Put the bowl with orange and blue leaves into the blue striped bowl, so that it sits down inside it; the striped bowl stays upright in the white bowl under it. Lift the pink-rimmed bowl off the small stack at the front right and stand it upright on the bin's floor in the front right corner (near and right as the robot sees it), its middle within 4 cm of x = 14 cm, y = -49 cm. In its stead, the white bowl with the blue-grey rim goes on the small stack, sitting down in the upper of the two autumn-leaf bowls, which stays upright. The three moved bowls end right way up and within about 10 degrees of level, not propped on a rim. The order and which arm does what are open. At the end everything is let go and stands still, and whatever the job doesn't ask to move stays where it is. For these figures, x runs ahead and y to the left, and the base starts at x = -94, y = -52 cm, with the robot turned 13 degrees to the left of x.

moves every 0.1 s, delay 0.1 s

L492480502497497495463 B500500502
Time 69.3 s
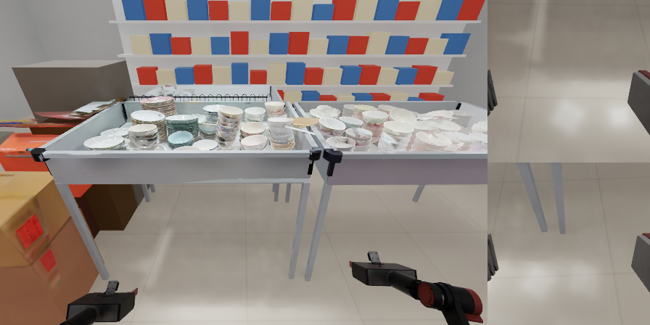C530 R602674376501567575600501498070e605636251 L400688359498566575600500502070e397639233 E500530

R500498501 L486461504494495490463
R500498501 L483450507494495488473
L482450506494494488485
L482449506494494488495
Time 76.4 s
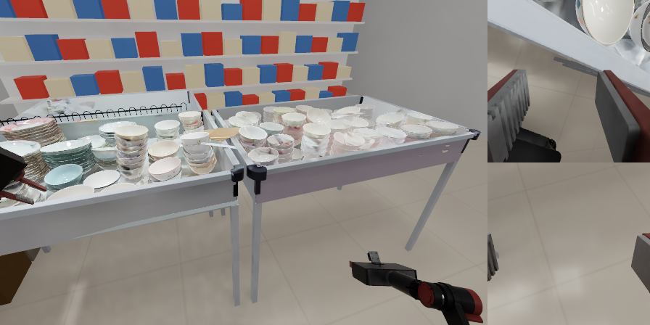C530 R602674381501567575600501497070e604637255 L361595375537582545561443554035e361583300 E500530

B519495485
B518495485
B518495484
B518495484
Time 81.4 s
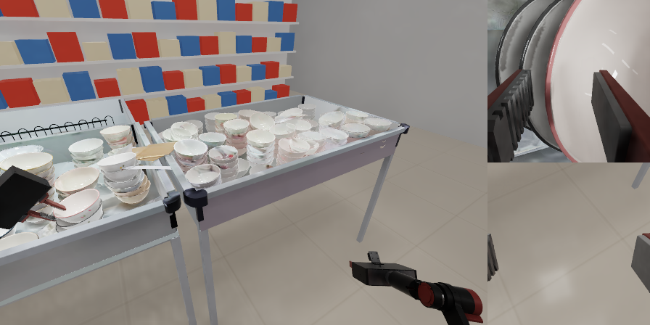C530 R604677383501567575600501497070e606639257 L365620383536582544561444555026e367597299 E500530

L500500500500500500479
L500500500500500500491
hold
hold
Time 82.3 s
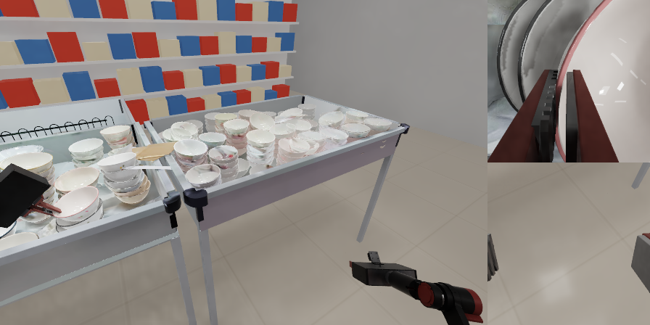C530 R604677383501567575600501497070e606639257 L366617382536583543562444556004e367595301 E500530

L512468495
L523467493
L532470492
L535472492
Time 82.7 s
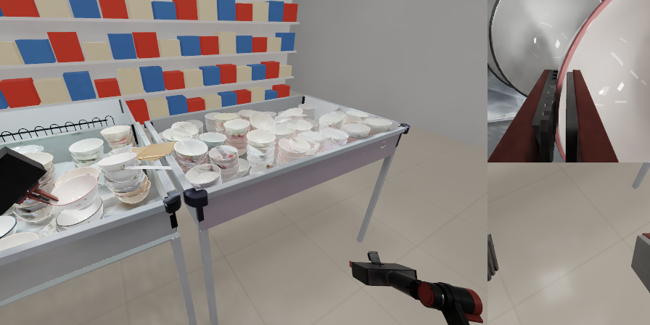C530 R604677383501567575600501497070e606639257 L372604380535583543561444556004e369591304 E500530

L521484496
L505496500
hold
hold
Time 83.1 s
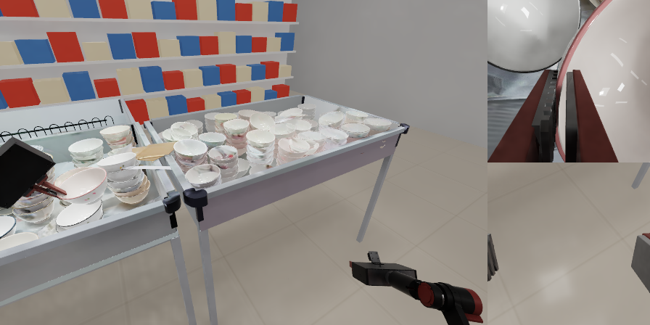C530 R604677383501567575600501497070e606639257 L380598378536583543562445555004e372590306 E500530

hold
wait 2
L506506503498500501497e504500502
L523520512494500504497e515502507
L543536521490500509497e528504512
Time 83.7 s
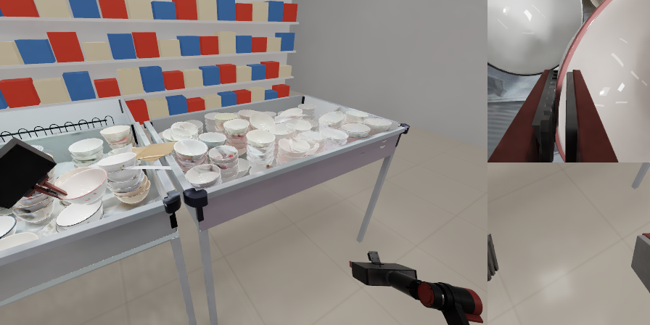C530 R604677383501567575600501497070e606639257 L381600380534584542562447557004e374590307 E500530

L556544524490501513497e537505514
L557541521493502515497e539505513
L549532516496502514497e534503510
L533519510498501509497e523501506
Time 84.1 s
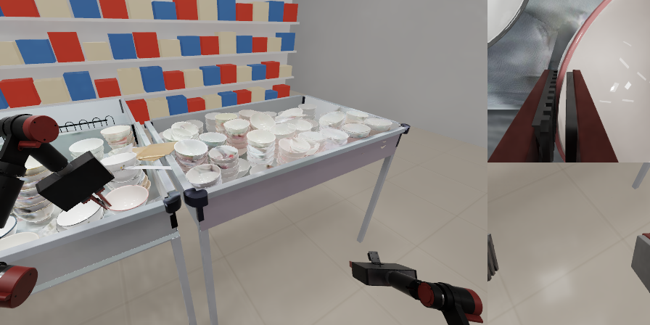C530 R604677383501567575600501497070e606639257 L403618388518594530571467562004e387592312 E500530

L514507504500501504497e510500502
L502502501
hold
hold
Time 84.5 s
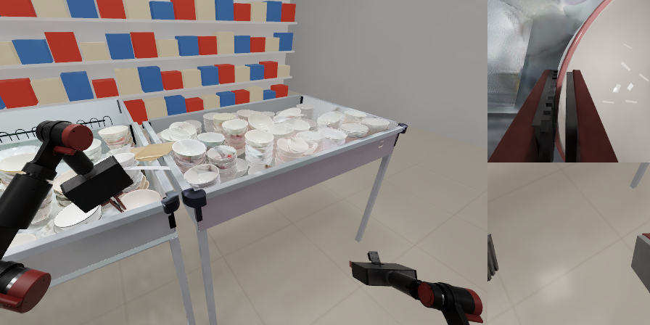C530 R604677383501567575600501497070e606639257 L409621390512595529574472561004e392592313 E500530

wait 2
L499505502
L498510505499499500497
L498513506
L498512506
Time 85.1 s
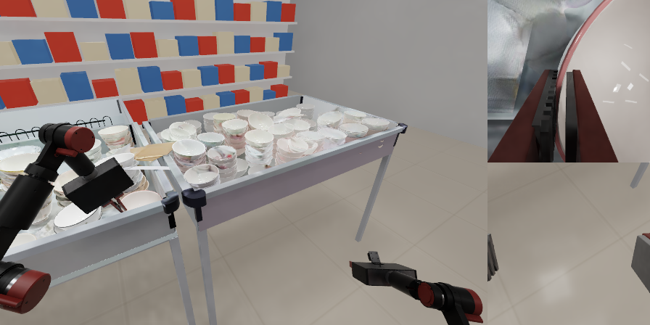C530 R604677383501567575600501497070e606639257 L408624391512595528573472562004e392593313 E500530

L498511505
L499510502
L500509500
L500511500
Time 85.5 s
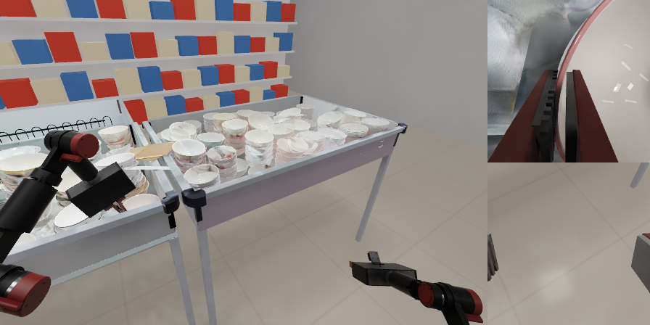C530 R604677383501567575600501497070e606639257 L408628393512595528573472562004e392594313 E500530

L500514500
L500513500
L500510500
L500507500
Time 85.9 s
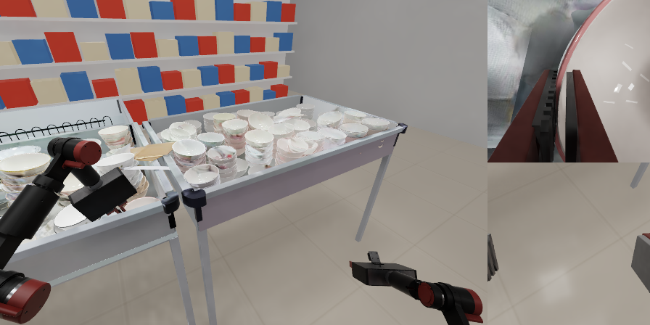C530 R604677383501567575600501497070e606639257 L408632394512595529573471562004e392596311 E500530

L500504499
L500502499
L500501500500500500517
L500501500500500500517
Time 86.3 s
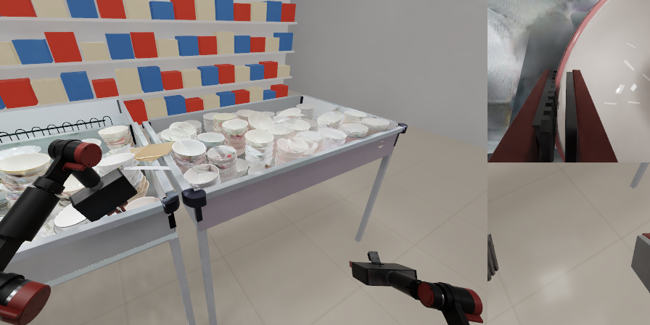C530 R604677383501567575600501497070e606639257 L408633394512595530573471562006e392597311 E500530

L500500499500500500511
hold
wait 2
L499488497500500500509
L498476494500500500509
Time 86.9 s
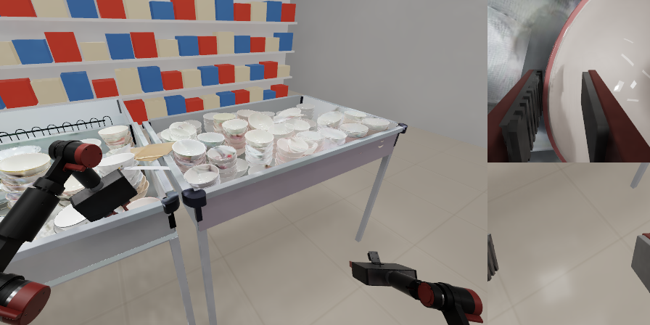C530 R604677383501567575600501497070e606639257 L407633393512595529573472562022e392597311 E500530

L492469484500500500509
L487466475500500499505
L485471471
L484475470
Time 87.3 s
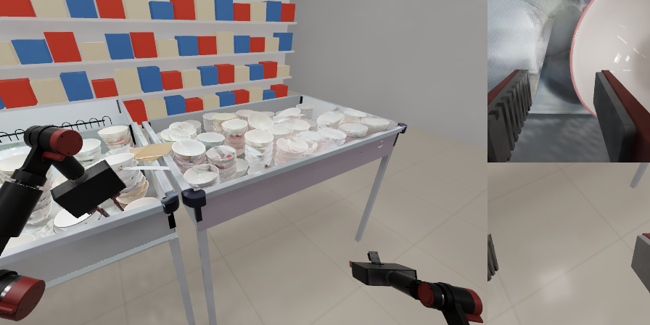C530 R604677383501567575600501497070e606639257 L404621385513595529573471562033e389595311 E500530

L491486482
L498497495
L500500500
hold
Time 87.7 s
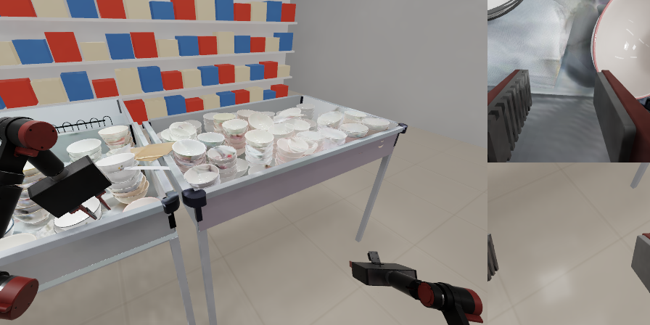C530 R604677383501567575600501497070e606639257 L400615379513595529573471562033e386595310 E500530

hold
L496501498499502503500e498499500
L486502495497507508500e492494501
L473502490494513515500e485487501
L459501485491517520500e479482501
L449498480487518522500e475478500
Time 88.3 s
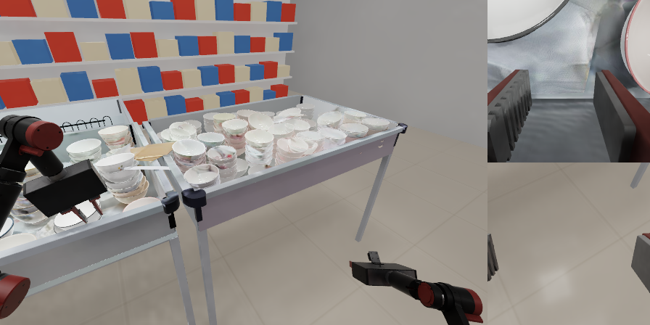C530 R604677383501567575600501497070e606639257 L392617376501598522585487552033e382592311 E500530

L444495476485518522500e474476499
L444492475484517520500e476477497
L449491475484513517500e479479497
L459491479486509512500e484483497
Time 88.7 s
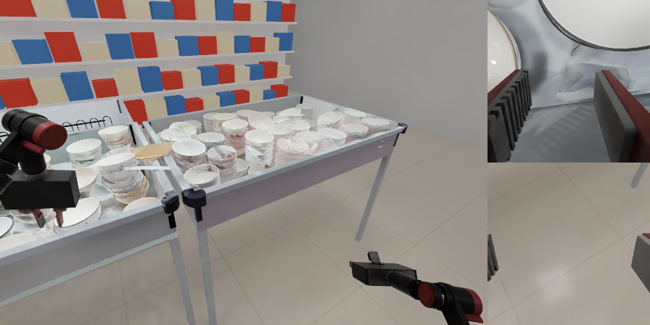C530 R604677383501567575600501497070e606639257 L370615366474597503594524526033e373583310 E500530

L475493487491505507500e491489498
L490496495497502503500e496496499
L498499499
hold
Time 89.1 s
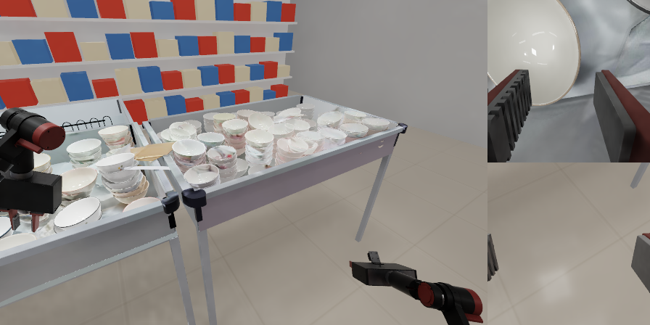C530 R604677383501567575600501497070e606639257 L361612362466594495592535517033e369579309 E500530

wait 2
L499506499
L498512499
L498514498
L498514498500499499500
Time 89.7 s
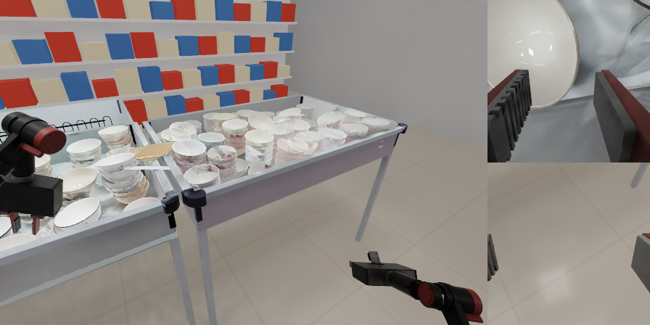C530 R604677383501567575600501497070e606639257 L361615361465594495592535516033e368581308 E500530

L498512499
L498512499
L499513498
L498514498
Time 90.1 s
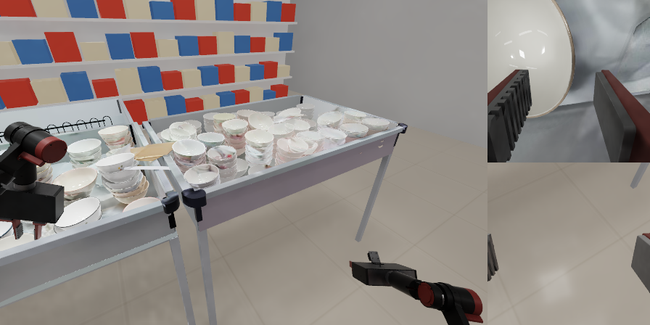C530 R604677383501567575600501497070e606639257 L360620361466594495593534516033e367584307 E500530

L498514499
L498511499
L498511499
L496513499
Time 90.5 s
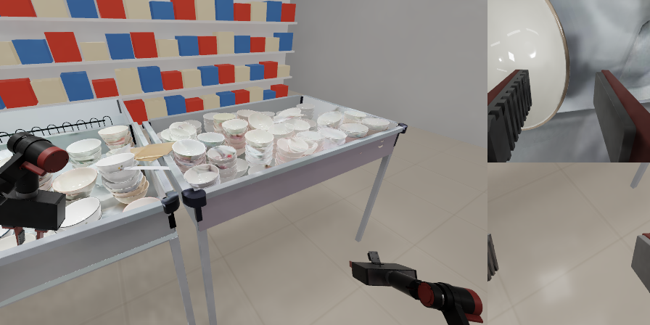C530 R604677383501567575600501497070e606639257 L359626360466594494593534516033e366587305 E500530

L495514499
L495514499
L497512499
L497510499
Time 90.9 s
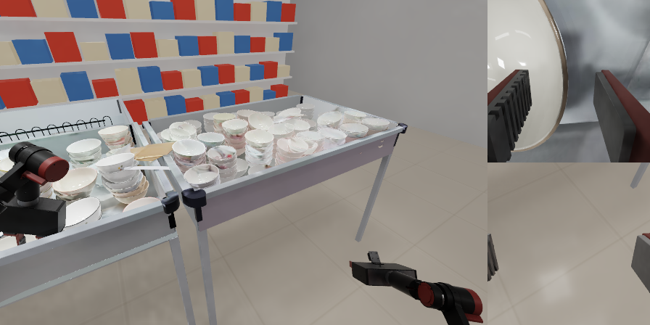C530 R604677383501567575600501497070e606639257 L358631360466594494592534517033e365590303 E500530

L497509500
L498505500499500500467
L499501500499500500467
L500500500500500500476
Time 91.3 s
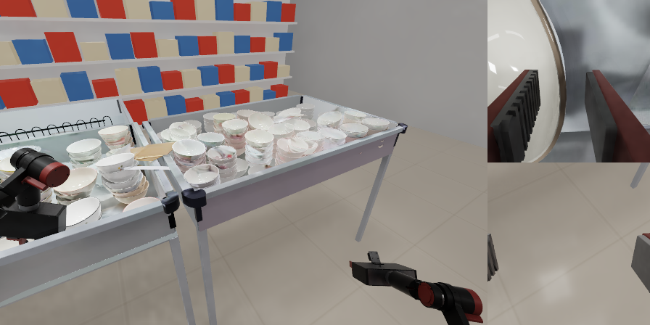C530 R604677383501567575600501497070e606639257 L357634359466594494592534517018e365592302 E500530

L500500500500500500488
hold
hold
hold
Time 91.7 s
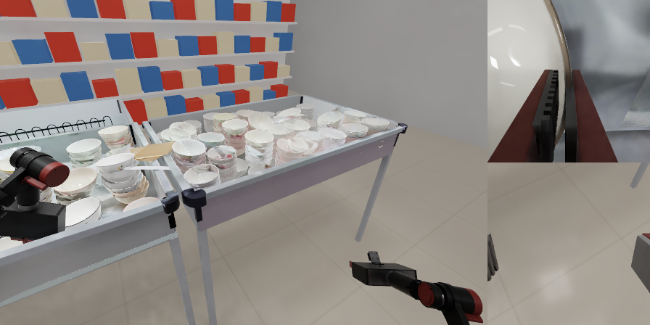C530 R604677383501567575600501497070e606639257 L356634360466594494592535517004e365591303 E500530

L504491502
L507482504
L504467503
L499456500
L487453494
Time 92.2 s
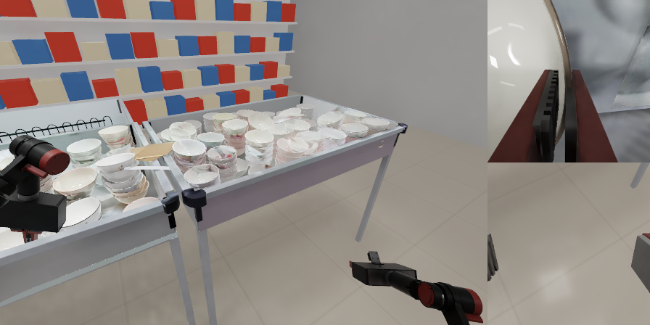C530 R604677383501567575600501497070e606639257 L359625360467594493593534516004e366586305 E500530

L477455489
L472460486
L472464486
L484480492e494491498
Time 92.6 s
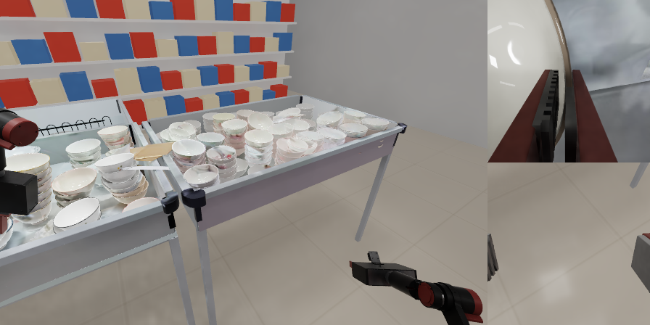C530 R604677383501567575600501497070e606639257 L350607356467594493593534516004e362577305 E500530

L495494498e501500501
hold
hold
hold
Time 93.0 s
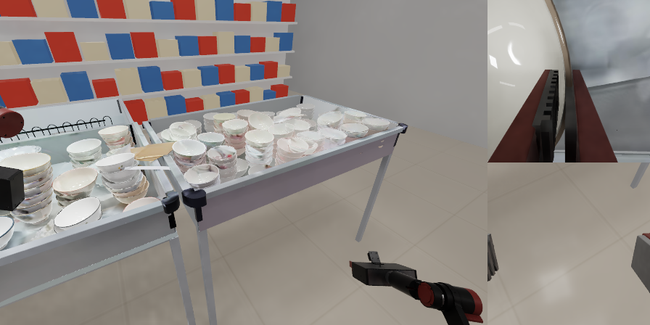C530 R604677383501567575600501497070e606639257 L347604354466594494593534516004e360576304 E500530

hold
L487507494e491505492
L458519479e472513473
L437523466e459514458
L447515470e467508463
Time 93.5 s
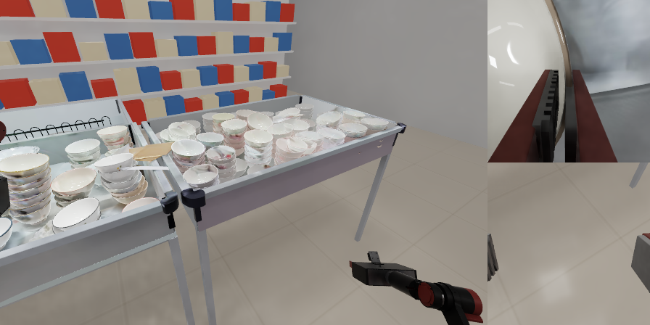C530 R604677383501567575600501497070e606639257 L336609349467594494593534516004e354578299 E500530

L476506485e486503483
L495501497
hold
hold
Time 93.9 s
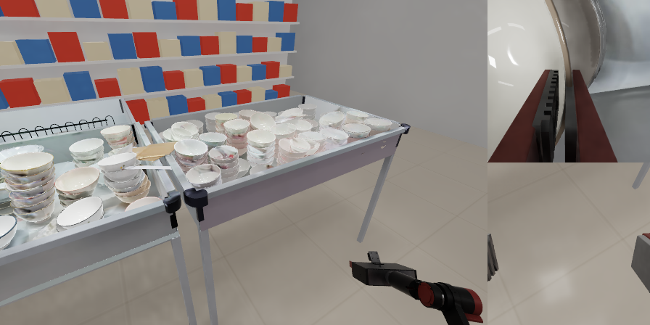C530 R604677383501567575600501497070e606639257 L326611343466594493592534517004e347580291 E500530

hold
L499506500500500501497
L499512499
L499514499
L499514499
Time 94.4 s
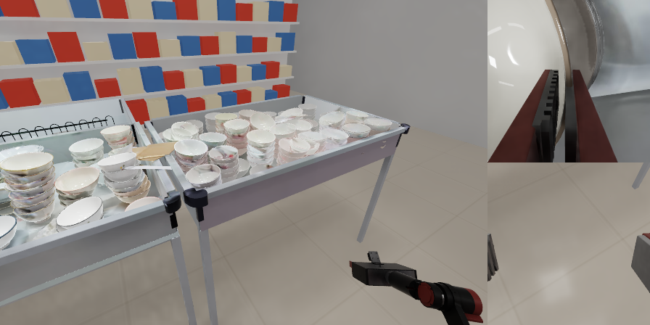C530 R604677383501567575600501497070e606639257 L326614343466594493592535516004e347582290 E500530

L499514499
L499515499500500501497
L499511499
L500511499
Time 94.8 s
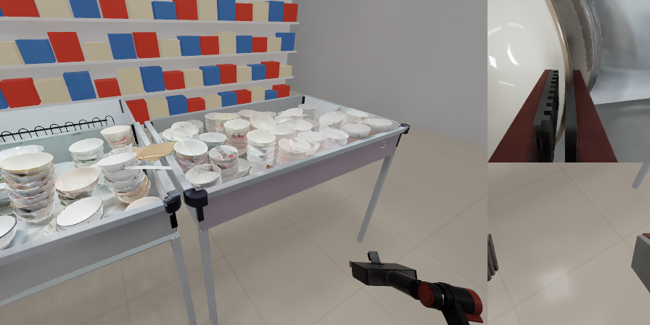C530 R604677383501567575600501497070e606639257 L326620343465593493592536516004e347585288 E500530

L500513499
L499512499
L500509500
L500508500
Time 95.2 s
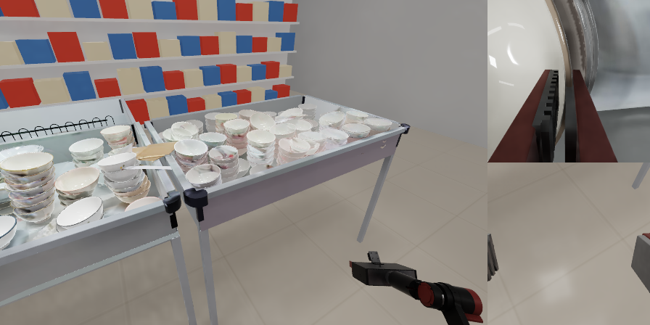C530 R604677383501567575600501497070e606639257 L325625343465593493592536516004e346588286 E500530

L500504500
hold
L500500500500500500514
L499500500500500500513
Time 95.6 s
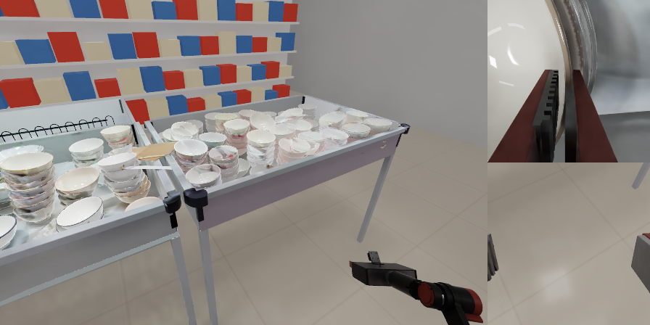C530 R604677383501567575600501497070e606639257 L325626343465593494592536516006e346588286 E500530

L500501500500500500508
hold
hold
hold
L504486500500500500515
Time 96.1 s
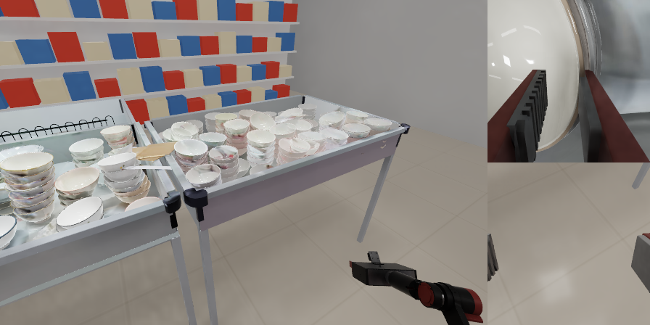C530 R604677383501567575600501497070e606639257 L325626343464593494592536516016e347588286 E500530

L508472501500500500515
L506466516500500500510
L503467529
L503479521
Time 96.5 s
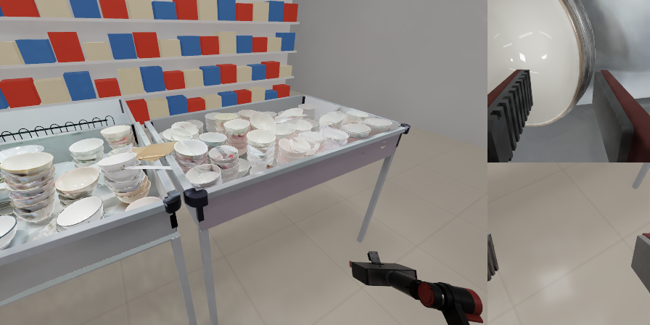C530 R604677383501567575600501497070e606639257 L327615347465593493592536516033e348583291 E500530

L502493506
hold
hold
hold
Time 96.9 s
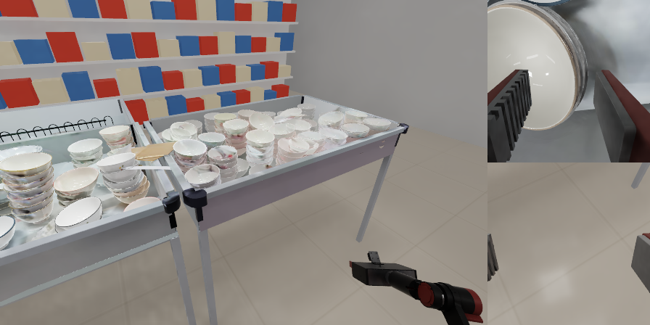C530 R604677383501567575600501497070e606639257 L328612351465593495592536517033e351578296 E500530

hold
L500501507501502500500e501499501
L502503525504507499500e504497505
L503503544508512499500e507495509
L504502553510514500500e509494511
L504500548508512501500e509493510
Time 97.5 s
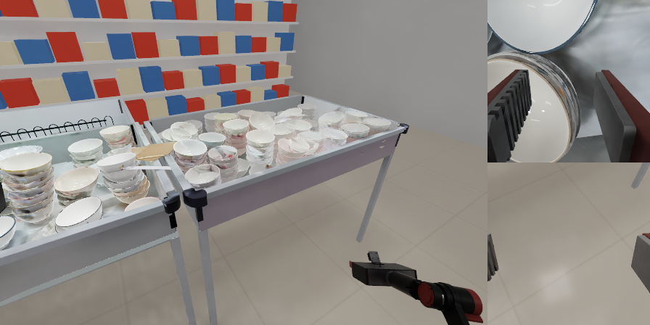C530 R604677383501567575600501497070e606639257 L329613363466594506594534507033e352577298 E500530

L503499532505508501500e507495507
L501498513503504500500e503498503
L500500503
hold
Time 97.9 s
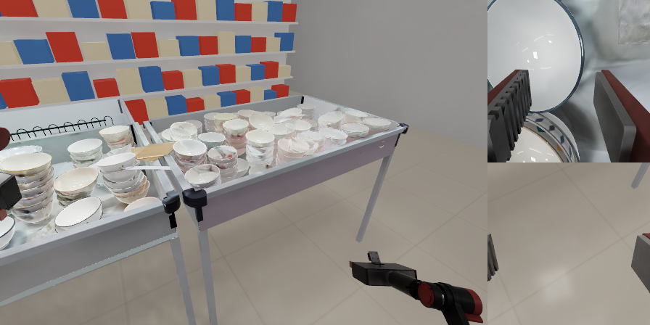C530 R604677383501567575600501497070e606639257 L330613374466593515594534500033e355575300 E500530

hold
hold
L500505500
L499511500
L499515500
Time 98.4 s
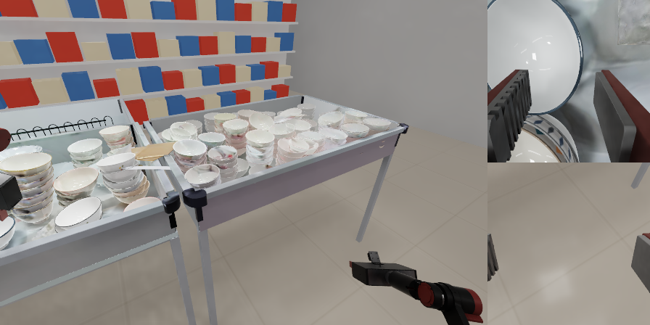C530 R604677383501567575600501497070e606639257 L330614374466593516594534500033e355576300 E500530

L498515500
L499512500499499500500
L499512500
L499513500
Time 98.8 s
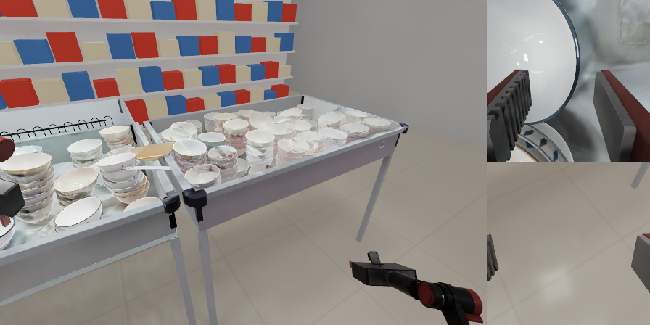C530 R604677383501567575600501497070e606639257 L329620374466593515594535500033e355579299 E500530

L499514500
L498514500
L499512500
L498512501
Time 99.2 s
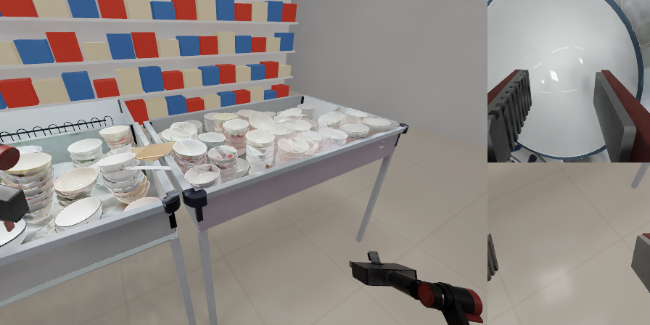C530 R604677383501567575600501497070e606639257 L329625375466593515594535500033e355581298 E500530

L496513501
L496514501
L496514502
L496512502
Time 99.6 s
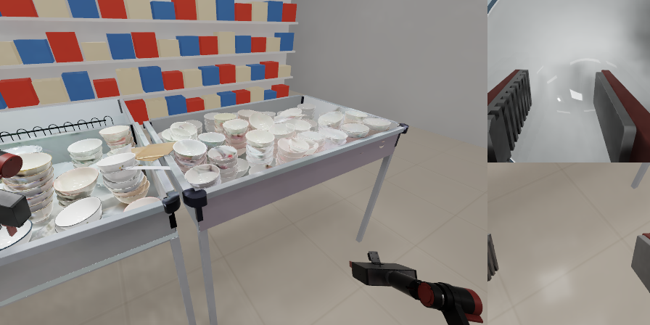C530 R604677383501567575600501497070e606639257 L327630375466593515594535500033e355583298 E500530

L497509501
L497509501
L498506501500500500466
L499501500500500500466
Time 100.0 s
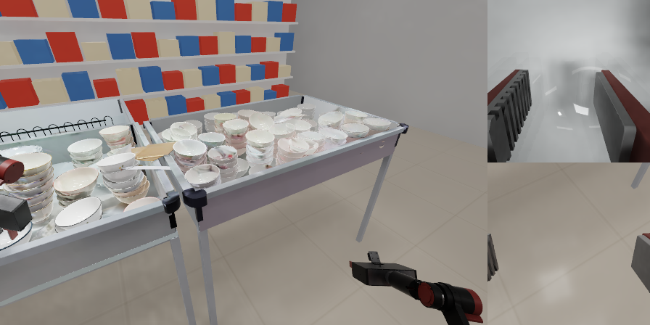C530 R604677383501567575600501497070e606639257 L326634376466593515594535501029e355585297 E500530

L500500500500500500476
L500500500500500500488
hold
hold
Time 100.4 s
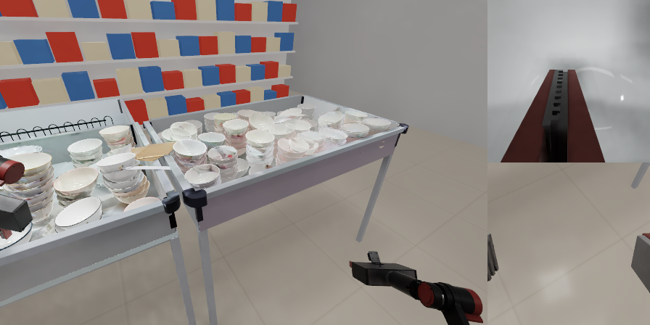C530 R604677383501567575600501497070e606639257 L325635376466593515594535500000e355584298 E500530

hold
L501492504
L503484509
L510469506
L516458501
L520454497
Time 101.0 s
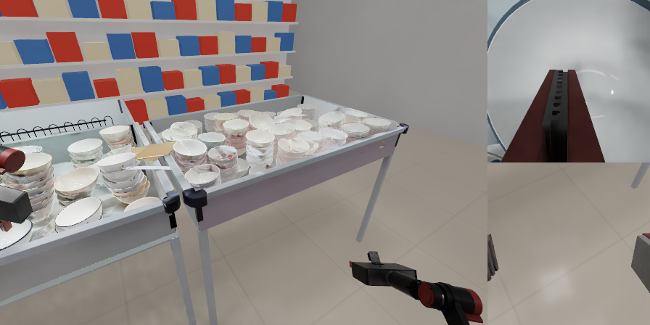C530 R604677383501567575600501497070e606639257 L328626377466593514594535500000e357580300 E500530

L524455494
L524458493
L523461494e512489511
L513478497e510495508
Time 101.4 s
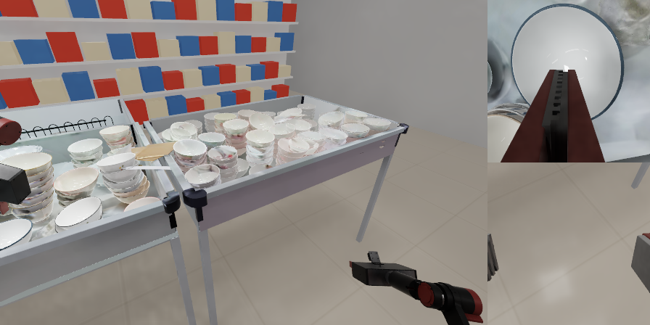C530 R604677383501567575600501497070e606639257 L337608375466593514594535501000e358574303 E500530

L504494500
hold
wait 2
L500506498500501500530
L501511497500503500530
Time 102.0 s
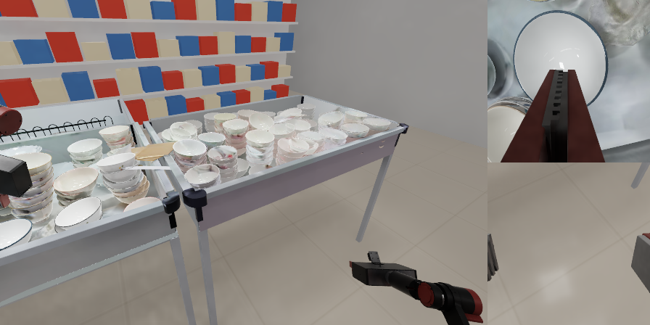C530 R604677383501567575600501497070e606639257 L340604375466593515594535500003e360573305 E500530

L502514496500503500523
L502514496499503500511
L502514496499503500500
L502514496500503500500
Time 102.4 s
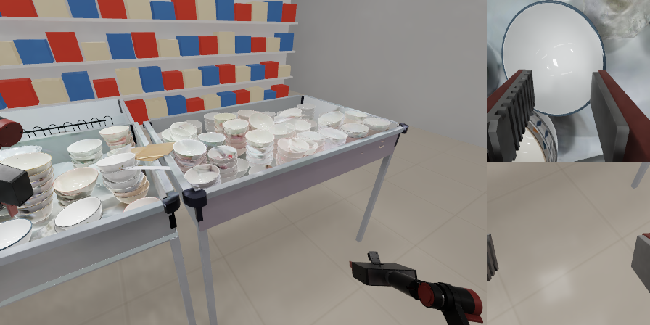C530 R604677383501567575600501497070e606639257 L341609373466593516594535496030e359578303 E500530

L502515496
L502514496500502500500
L502514496500503500500
L502514495500503500500
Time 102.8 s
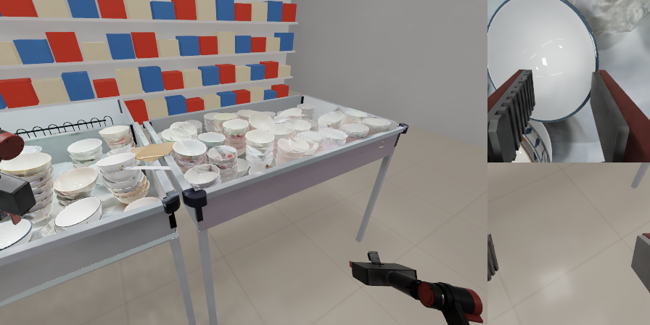C530 R604677383501567575600501497070e606639257 L342615371467593517593535492030e357583300 E500530

L503514495500503500500
L502514496500503500500
L502514496500503500500
L502514496500503500500
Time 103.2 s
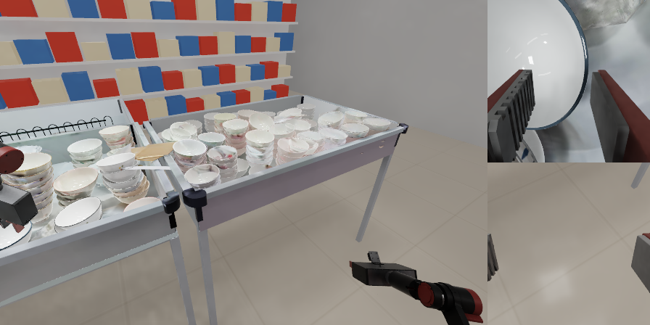C530 R604677383501567575600501497070e606639257 L342621370467593519593535488030e355587297 E500530

L502514496499503500500
L502514496499503500500
L500514499e501511495
L497514501e502510496
